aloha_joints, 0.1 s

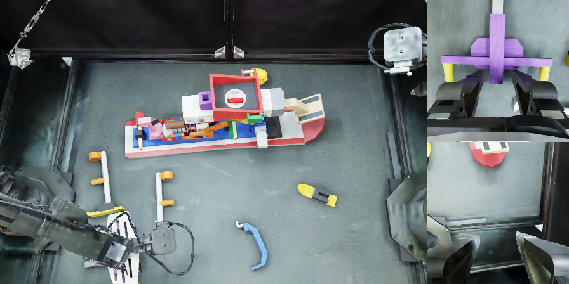R joints -58 -28 17 0 89 -56, 207 -332 286, 19 9 -98, 98 -2 19, 39. L joints -20 0 45 0 43 -34, -95 209 22, -1 -4 -100, 97 24 -2, 38. Camera -127 -7 849, 35 5 -94, 3 -100 -4
[-0.349, -0.005, 0.778, 0.008, 0.752, -0.601, 0.63, -1.005, -0.494, 0.291, 0.002, 1.552, -0.979, 0.64]

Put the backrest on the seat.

[-0.356, 0.020, 0.780, 0.018, 0.757, -0.606, 0.64, -1.005, -0.494, 0.291, 0.002, 1.552, -0.979, 0.64]
